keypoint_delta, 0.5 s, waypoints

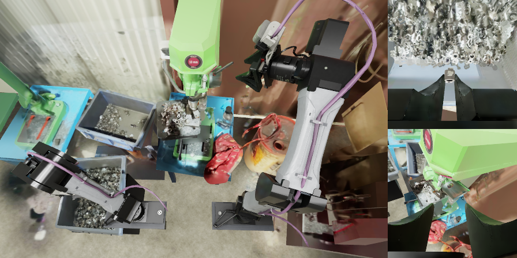R 136 409 410, -78 30 55, 47 -30 83, 52. L -447 957 186, -27 96 -2, -13 -1 99, 15. Camera 831, 0 88 48, 100 0 0

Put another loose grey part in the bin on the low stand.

R500500500498501496502499504 L494560482503500491500499504
